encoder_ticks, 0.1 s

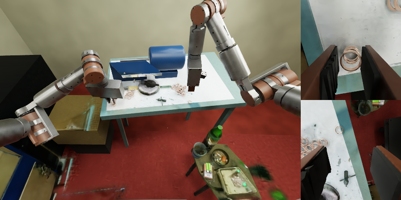R joints -25 86 67 -74 25 136 136, 612 -182 152, -1 -13 -99, -99 17 -1, 39. L joints -133 -83 141 -101 -31 114 -65, 620 192 42, 19 -2 -98, -9 -100 0, 21. Torso joints 525. Base. Head 0 49. Camera 152 -2 589, 65 0 -76, 0 -100 0
1758,3029,2814,1208,2330,3596,3600,39,539,1102,3647,902,1699,3342,1304,21,525,0,0,2048,2048,2601

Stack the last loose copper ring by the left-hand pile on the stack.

1758,3029,2814,1208,2330,3596,3600,39,542,1102,3649,902,1702,3338,1305,0,525,0,0,2048,2048,2600
